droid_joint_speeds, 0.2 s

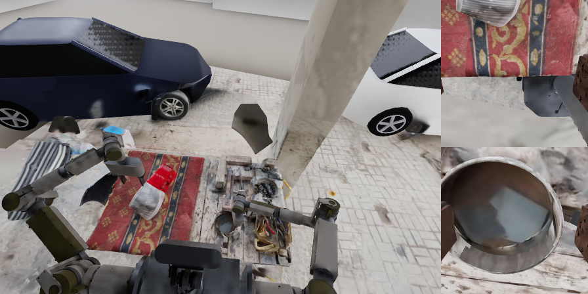R joints -20 67 -98 -108 -83 -23, 422 -145 139, 0 4 -100, -99 -17 0, 75. L joints -30 38 -106 -114 107 -56, 414 369 488, 2 0 -100, -2 -100 0, 84. Camera -85 -65 1345, 67 3 -74, 9 -100 3

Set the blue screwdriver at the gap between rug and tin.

[0.01, 0.02, 0.01, 0.01, 0.00, 0.01, 0.11, 0.00, 0.00, 0.00, 0.00, 0.00, 0.00, 0.00]
